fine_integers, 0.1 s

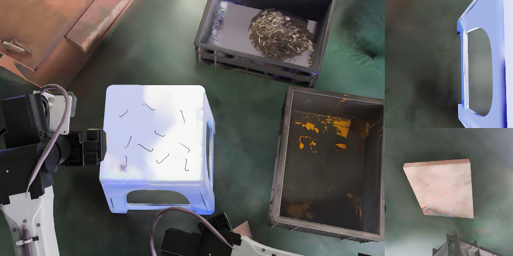R 77 -47 131, 12 -16 -98, 90 43 4, 94. L 273 266 298, 46 -3 -89, -2 -100 2, 94. Camera 9 5 1102, 34 3 -94, 1 -100 -3
7746,-4728,13120,15724,24936,-1025,9400,27332,26576,29815,30251,-149,7438,9400

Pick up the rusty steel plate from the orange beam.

7649,-4572,12108,14404,25382,-1576,9400,27332,26575,29818,30251,-151,7440,9400
